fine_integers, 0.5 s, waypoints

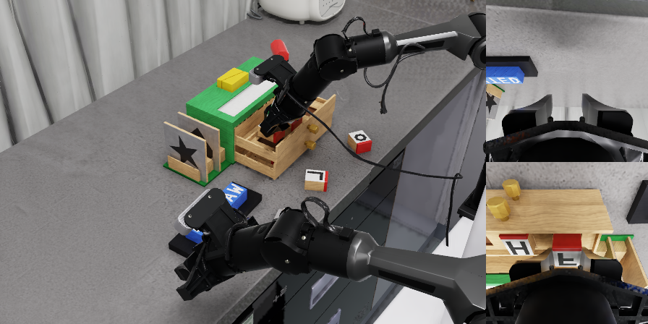R 390 -52 97, 51 3 -86, -5 100 0, 34. L 256 325 117, 74 6 -67, -8 100 0, 40. Camera -188 752 806, 49 -60 -63, -78 -63 0
39009,-5238,9667,-659,26007,196,3352,25579,32473,11664,-897,22975,380,3968

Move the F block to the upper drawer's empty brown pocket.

39022,-5116,8913,-723,26046,193,0,25576,32471,11689,-887,22963,389,4054
